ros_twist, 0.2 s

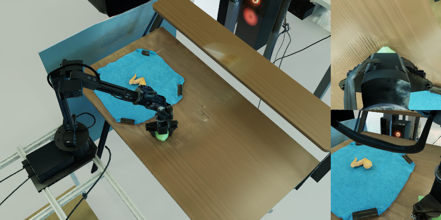R 237 -151 22, 1 -2 -100, -86 52 -2, 45. Camera -90 -608 980, 33 45 -83, 80 -60 0

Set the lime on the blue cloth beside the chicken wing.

twist: {linear: {x: 0.000, y: 0.000, z: 0.000}, angular: {x: 0.00, y: 0.00, z: 0.00}}
gripper: {position: 0.028}
